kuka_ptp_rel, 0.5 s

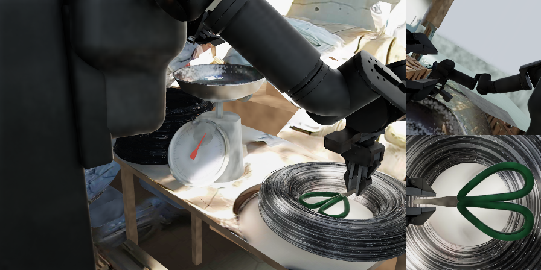R joints -44 -30 33 -59 72 -81 64, 441 -268 57, 0 1 -100, 0 100 1, 16. L joints -8 57 -17 -111 16 -49 -45, 321 108 405, 2 -100 0, -50 -1 -87, 41. Camera -372 -748 540, 55 75 -37, 81 -59 0

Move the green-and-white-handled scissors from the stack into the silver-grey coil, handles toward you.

R: PTP_REL {A1 -0.99, A2 -1.10, A3 3.21, A4 -0.19, A5 -1.48, A6 1.58, A7 -1.13}
R: GRIP(0.0)
L: PTP_REL {A1 0.06, A2 -0.07, A3 0.04, A4 0.02, A5 -0.04, A6 -0.05, A7 0.05}
L: GRIP(41.7)
